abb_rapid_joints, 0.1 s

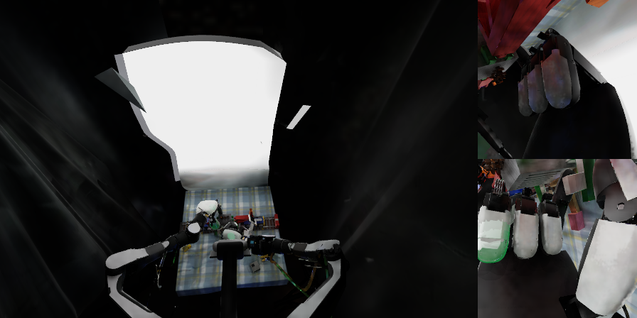R joints -36 -74 64 -48 19 -96, 460 -13 37, 34 1 -94, -4 -100 -2, 22, tips 53 103 65, 60 56 69, 27 85 -6, 44 78 -15, 57 75 -29. L joints 22 -70 61 90 35 -55, 492 65 81, 1 -77 -64, 100 1 0, 52, tips 36 -111 74, 41 -37 81, 19 -77 4, 34 -75 -9, 48 -74 -22. Camera -47 -45 1183, 64 0 -77, -3 -100 -3
T_ROB_R: MoveAbsJ [-36.1,-74.3,63.7,-47.5,18.9,-95.9], vmax, fine, tool0;
T_ROB_R: g_MoveTo 22.3;
T_ROB_R: Set_thumb [53.1,102.5,64.6];
T_ROB_R: Set_index [60.0,55.9,69.1];
T_ROB_R: Set_middle [27.3,84.9,-5.9];
T_ROB_R: Set_ring [44.1,78.3,-15.1];
T_ROB_R: Set_little [57.3,75.4,-29.1];
T_ROB_L: MoveAbsJ [22.2,-70.4,60.9,89.9,34.8,-54.8], vmax, fine, tool0;
T_ROB_L: g_MoveTo 52.1;
T_ROB_L: Set_thumb [36.2,-111.5,74.1];
T_ROB_L: Set_index [40.9,-36.6,81.4];
T_ROB_L: Set_middle [19.3,-76.6,3.8];
T_ROB_L: Set_ring [34.3,-75.4,-8.6];
T_ROB_L: Set_little [48.1,-74.3,-22.3];

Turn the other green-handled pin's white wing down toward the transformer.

T_ROB_R: g_MoveTo 28.1;
T_ROB_R: Set_thumb [53.1,102.1,64.4];
T_ROB_R: Set_index [59.9,56.5,68.9];
T_ROB_R: Set_middle [27.3,84.9,-6.0];
T_ROB_L: MoveAbsJ [22.2,-70.4,60.9,89.8,35.0,-54.9], vmax, fine, tool0;
T_ROB_L: g_MoveTo 59.8;
T_ROB_L: Set_thumb [36.1,-111.8,74.2];
T_ROB_L: Set_index [40.9,-36.1,81.5];
